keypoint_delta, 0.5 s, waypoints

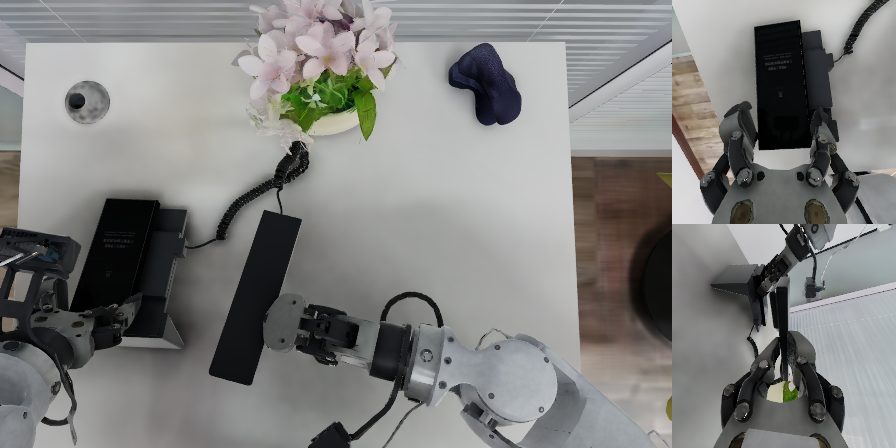R -58 526 -61, -97 14 22, -6 -95 32, 9. L -278 610 -39, 5 91 42, 99 0 -13, 76. Camera 700, 2 100 8, 100 -2 0

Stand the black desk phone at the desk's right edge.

R500500500499491503501509497 L499501501514500498487500501
